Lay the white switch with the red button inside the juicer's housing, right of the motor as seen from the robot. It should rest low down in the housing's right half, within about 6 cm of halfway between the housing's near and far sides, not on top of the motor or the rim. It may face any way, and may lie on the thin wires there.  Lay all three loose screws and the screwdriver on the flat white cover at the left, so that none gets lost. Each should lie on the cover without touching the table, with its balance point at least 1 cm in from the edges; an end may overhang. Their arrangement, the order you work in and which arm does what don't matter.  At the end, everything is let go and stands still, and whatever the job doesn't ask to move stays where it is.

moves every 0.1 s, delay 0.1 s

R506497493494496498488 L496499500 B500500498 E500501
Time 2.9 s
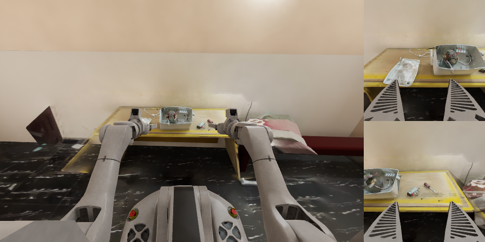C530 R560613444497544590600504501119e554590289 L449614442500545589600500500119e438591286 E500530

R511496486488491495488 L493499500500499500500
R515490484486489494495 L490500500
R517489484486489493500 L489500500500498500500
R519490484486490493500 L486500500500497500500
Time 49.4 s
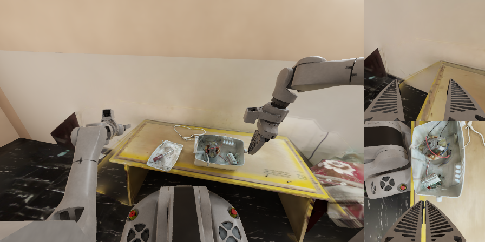C530 R572612379486599508519494598006e620516298 L407615434481545587598500522119e429592279 E500530

R464490509502496500495
R477495504501497500495
R477499504501497500495
R470499507501497500495
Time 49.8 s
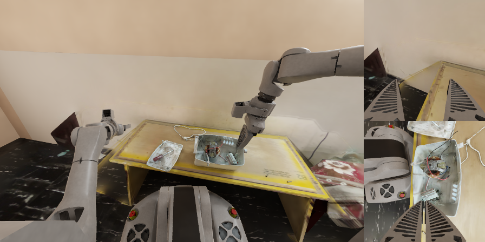C530 R562609381485598510516492598006e616514303 L407615434481545587598500522119e429592279 E500530

R463500509502496500495
R477501506
R478502504501498500495
R470501507501497500495
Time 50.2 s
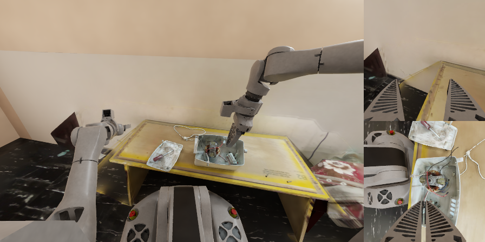C530 R551609384484598512512490599006e611514309 L407615434481545587598500522119e429592279 E500530

R464501508501496500495e481507519
R477501505e487508512
R480507503500498499495
R472506506502497499495
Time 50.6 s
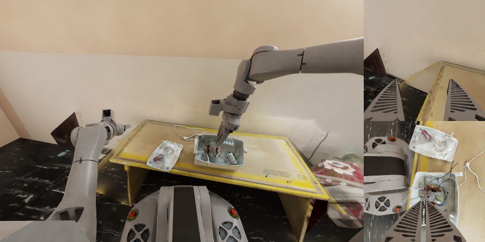C530 R539609386483598512508489599006e605516314 L407615434481545587598500522119e429592279 E500530

R464505508503496500495
R477505503
R478507503500498500495
R471509506501497500495
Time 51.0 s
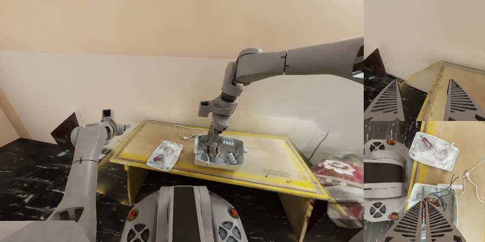C530 R529611388483597514504486599006e598518318 L407615434481545587598500522119e429592279 E500530

R464512507502496500495
R476509503
R478510502501498500495
R472513506502497500495
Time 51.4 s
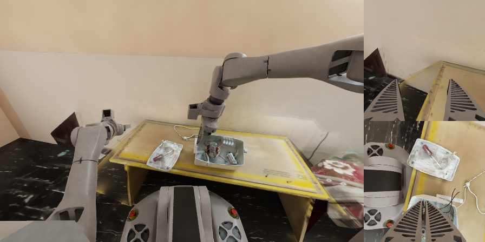C530 R518614390482597516500483599006e591520322 L407615434481545587598500522119e429592279 E500530

R466517505502496500495
R477511503501497500495e484514506
R478512504501497500495e484515505
R475518506502497500495
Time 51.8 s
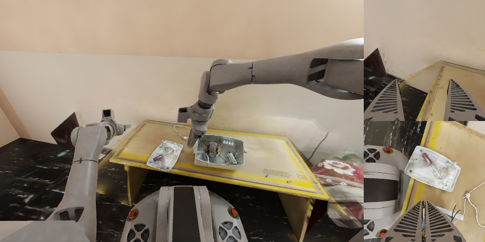C530 R507619392481597517496481598006e583525325 L407615434481545587598500522119e429592279 E500530

R469521506503496500495
R479513504502497500495
R479514504502497500495
R475518508503497500495
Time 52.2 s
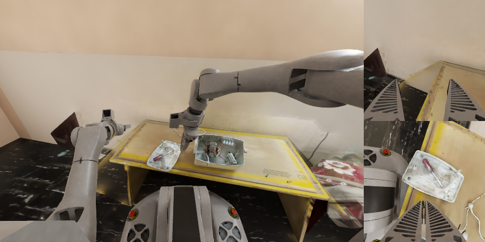C530 R498625394480596519492479597006e576530326 L407615434481545587598500522119e429592279 E500530

R470523507503496500495
R480515504502497500495
R485516503501497500495
R488518505502498500495
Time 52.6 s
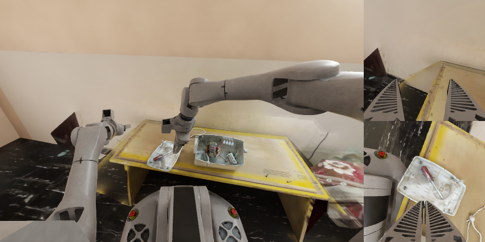C530 R488632396478595521489476596006e568535327 L407615434481545587598500522119e429592279 E500530

R488520503502498499495
R491518502
R495511502501498499495
R499510501
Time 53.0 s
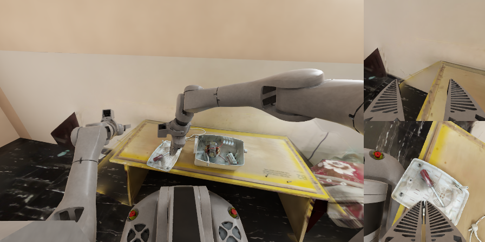C530 R484637396478595522487475596006e565539326 L407615434481545587598500522119e429592279 E500530

R501511502
R501511501
R501509501
R502508502
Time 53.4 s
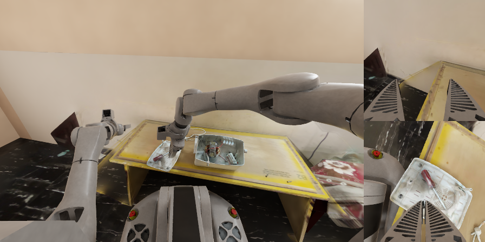C530 R484640396478595522487475596006e564540326 L407615434481545587598500522119e429592279 E500530

R502508502
R502509501
R502508501
R503505501
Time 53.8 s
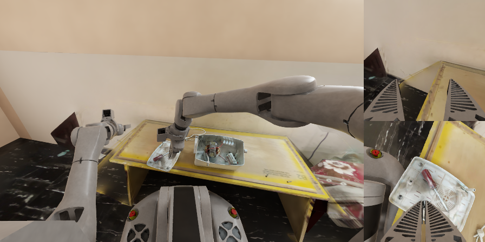C530 R483643396478595522487475596006e563542326 L407615434481545587598500522119e429592279 E500530

R503502502
R503502502
R503502501
R503502501
R501501501
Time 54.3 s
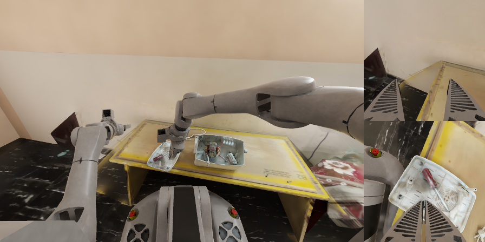C530 R484643396478595522486474596006e563542325 L407615434481545587598500522119e429592279 E500530

hold
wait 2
R500499500500500500525
R500499500500500500525
R502492499500500500519
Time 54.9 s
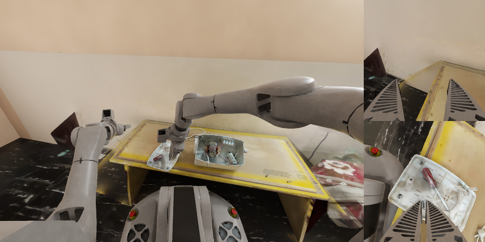C530 R484643397479595522486474596026e564541326 L407615434481545587598500522119e429592279 E500530

R504486497
R515474494500499498500
R523465491499497496500
R535460490499496495500
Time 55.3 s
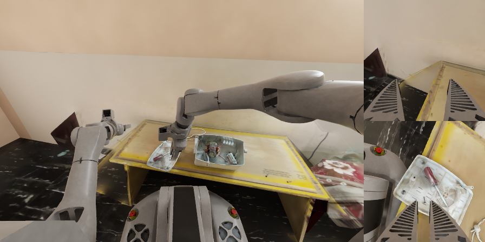C530 R489636394481596521482475595028e569536326 L407615434481545587598500522119e429592279 E500530

R542459490499496494500
R547461490499496494500
R548462492499495494500
R543468493500496495500
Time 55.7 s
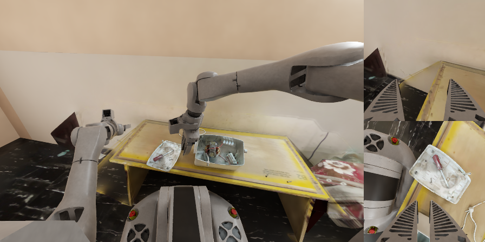C530 R507623389488598518474480594028e581524325 L407615434481545587598500522119e429592279 E500530

R536474495500496497500e527484490
R533479494499496497500e525488490
R520486496
R521487496500498498500
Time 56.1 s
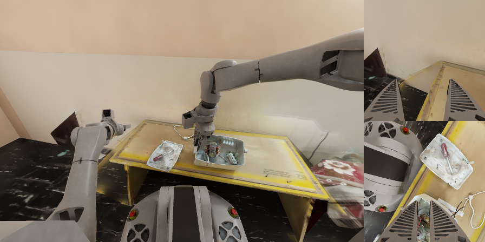C530 R519615387491598517468481593028e591517322 L407615434481545587598500522119e429592279 E500530

R530488493500497497500
R535486493500497497500
R522489496
R523491497499498498500
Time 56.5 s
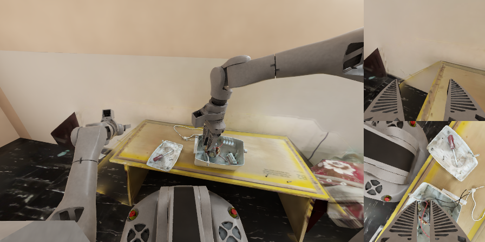C530 R530612384495599516464483592028e598514318 L407615434481545587598500522119e429592279 E500530

R531493494499497497500
R536492494499496497500
R523493496
R523495496500498499500
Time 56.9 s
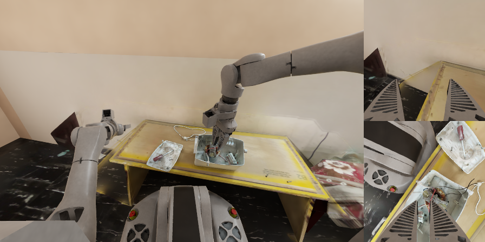C530 R542611383498599514460486590028e604511314 L407615434481545587598500522119e429592279 E500530

R530498494500497497500e514488486
R536497493499497497500e516487484
R520492499
R521495496500498499500
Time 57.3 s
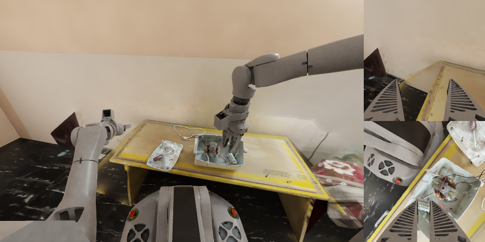C530 R553611381501599514456488589028e610509309 L407615434481545587598500522119e429592279 E500530

R529500490499497498500
R535500488499496498500
R522498493e509490487
R521502494500498499500e507490489
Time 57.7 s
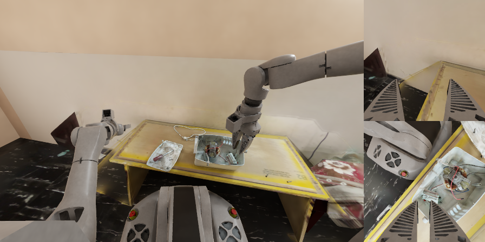C530 R567613376504599512451492587028e616508302 L407615434481545587598500522119e429592279 E500530

R525502496500497498500
R531506495500496498500
R521504496
R520507497499498499500
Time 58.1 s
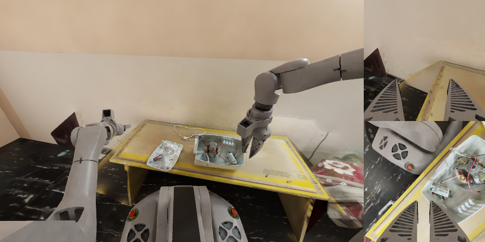C530 R575616374505599512448493585028e618508299 L407615434481545587598500522119e429592279 E500530

R526513498499497498500e504500493
R531518497499497498500e505501492
R519508501
R518510502500498499500
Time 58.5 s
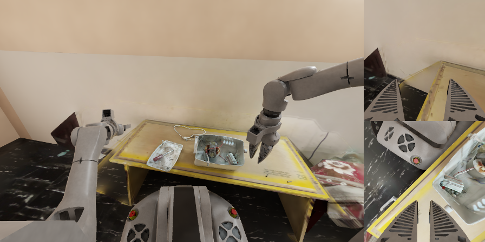C530 R585622373508599510444496583028e620509296 L407615434481545587598500522119e429592279 E500530

R523517502500497499500
R528523500499497499500
R518516499
R517518499499498499500
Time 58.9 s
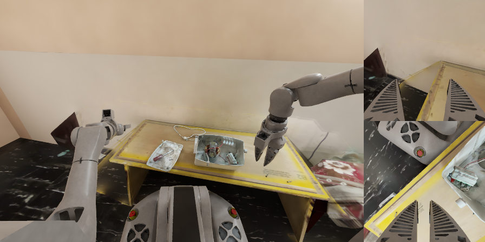C530 R594628374509599510441497581028e621512295 L407615434481545587598500522119e429592279 E500530

R521524500499497498500
R524527499499497498500
R516519499
R511517499499498500500
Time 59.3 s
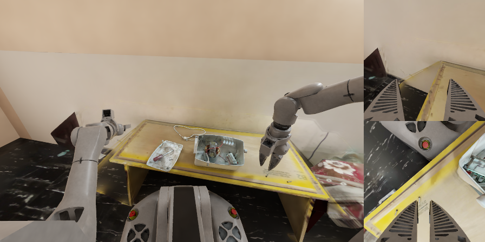C530 R603637375510599510438498578028e621515296 L407615434481545587598500522119e429592279 E500530

R509517500
R509516500499498500500
R507513500
R505510500
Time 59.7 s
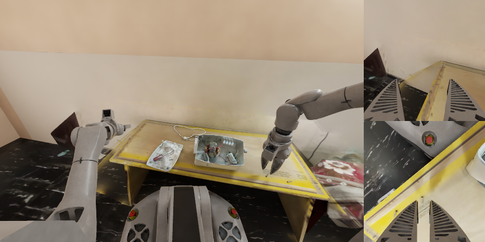C530 R606643375510599510436499577028e621518297 L407615434481545587598500522119e429592279 E500530

R503507500
R502506501
R501506502
R500506502
